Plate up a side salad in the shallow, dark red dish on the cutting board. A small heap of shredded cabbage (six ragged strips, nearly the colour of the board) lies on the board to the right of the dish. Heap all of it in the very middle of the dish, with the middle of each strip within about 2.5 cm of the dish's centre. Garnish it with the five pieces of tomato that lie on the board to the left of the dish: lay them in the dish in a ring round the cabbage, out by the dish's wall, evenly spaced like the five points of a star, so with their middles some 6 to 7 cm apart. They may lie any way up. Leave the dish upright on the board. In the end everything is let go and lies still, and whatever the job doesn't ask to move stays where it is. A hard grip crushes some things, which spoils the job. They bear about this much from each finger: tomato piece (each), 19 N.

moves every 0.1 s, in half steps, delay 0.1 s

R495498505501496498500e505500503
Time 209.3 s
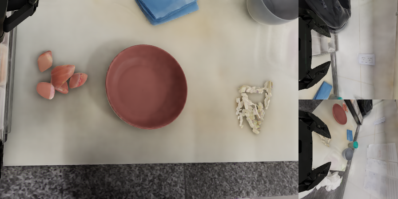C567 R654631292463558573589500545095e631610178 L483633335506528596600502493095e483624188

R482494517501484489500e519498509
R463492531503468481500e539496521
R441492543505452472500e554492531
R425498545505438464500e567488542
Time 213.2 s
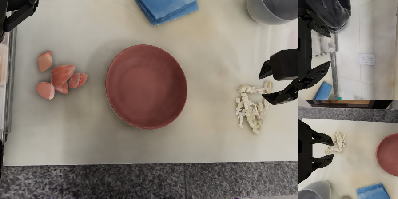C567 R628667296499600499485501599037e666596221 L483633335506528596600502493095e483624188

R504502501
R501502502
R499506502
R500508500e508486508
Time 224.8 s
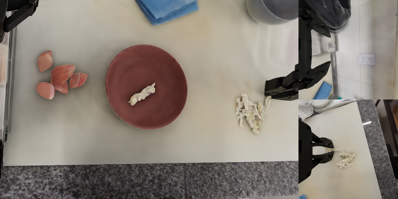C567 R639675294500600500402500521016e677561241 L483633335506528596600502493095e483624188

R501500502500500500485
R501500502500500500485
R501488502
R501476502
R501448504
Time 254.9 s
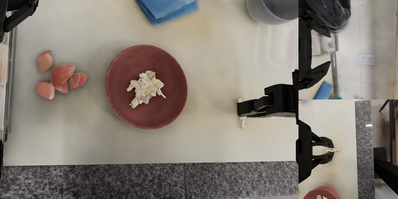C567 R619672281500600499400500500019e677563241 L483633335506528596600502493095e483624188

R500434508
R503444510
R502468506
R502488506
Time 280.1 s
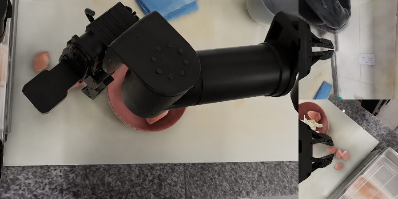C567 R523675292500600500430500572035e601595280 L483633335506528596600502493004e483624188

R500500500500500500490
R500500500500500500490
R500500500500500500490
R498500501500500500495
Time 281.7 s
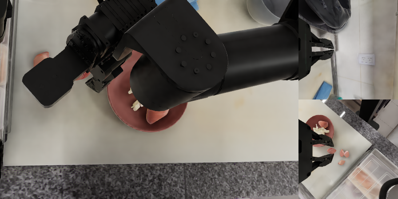C567 R523660292500600499430501572031e602587285 L483633335506528596600502493004e483624188

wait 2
R523494500501506498500
R546488500501512498500
R582484498500522494500
R612482499502530491500
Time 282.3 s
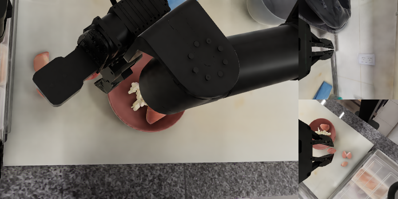C567 R529659291502600500435501576031e606586285 L483633335506528596600502493004e483624188

R628486498501532489500e575464510
R632492499499532490500e579460508
R633494503499532490500
R633496501499534488500
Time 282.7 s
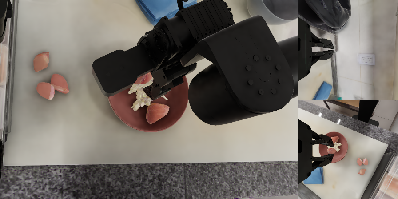C567 R554656290508600499455505589031e620581286 L483633335506528596600502493004e483624188

R605532498499526490500
R575570494498520492500
R541576489496510495500
R514566492
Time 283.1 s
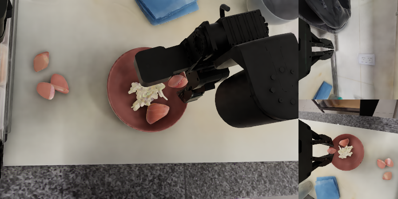C567 R572663291514599497470507595031e632584282 L483633335506528596600502493004e483624188

R498548494
R498534494
R497516497498500501514
R497506497498500501508
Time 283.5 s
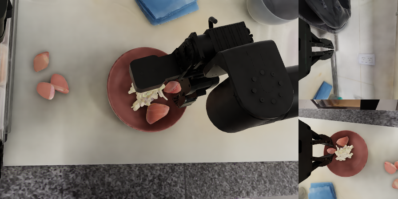C567 R573672290514599496471508595032e632589278 L483633335506528596600502493004e483624188

R498502499501500502505
hold
Re499494504
Re497492505
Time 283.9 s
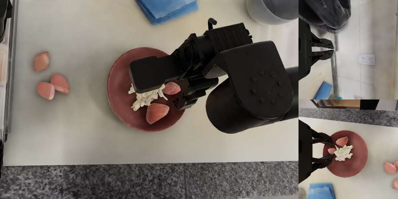C567 R573673290514599496471508595039e632590278 L483633335506528596600502493004e483624188

hold
hold
hold
hold
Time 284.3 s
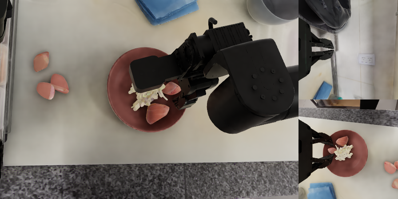C567 R573672290513599496471507595039e632589278 L483633335506528596600502493004e483624188

hold
hold
hold
R500476500
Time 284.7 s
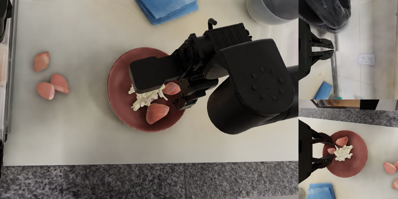C567 R573672290513599496471507595039e632589279 L483633335506528596600502493004e483624188

R500452500
R472424504500496506521
R447408502499490513521
R401438500500482523516
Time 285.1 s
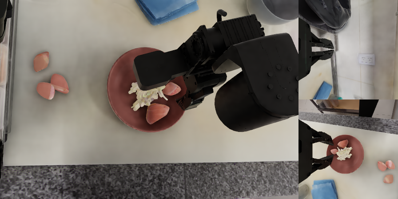C567 R570662289511599495469508595048e631585281 L483633335506528596600502493004e483624188

R373478497500478529506
R365504485494478531500
R364508481491478529500
R365508483489478530500
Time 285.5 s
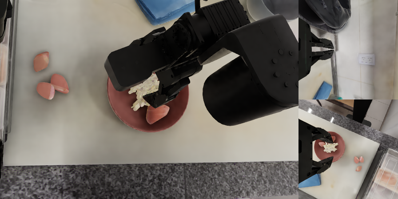C567 R545657289492600495453501588058e624589282 L483633335506528596600502493004e483624188

R363506484489478530500
R370518486490484524500
R374530485489488520500
R405538487493492512500
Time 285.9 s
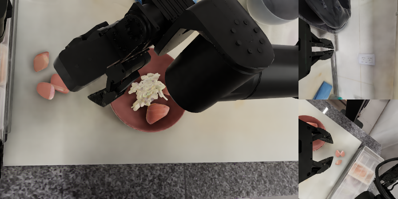C567 R518659286475596486441496581058e613597278 L483633335506528596600502493004e483624188

R435538491495498505500
R469524494
R490508494
hold
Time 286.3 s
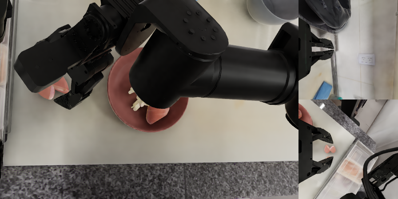C567 R507664285472594483439496579058e604601276 L483633335506528596600502493004e483624188

hold
R501522498
R501542498
R503550497
R503546497
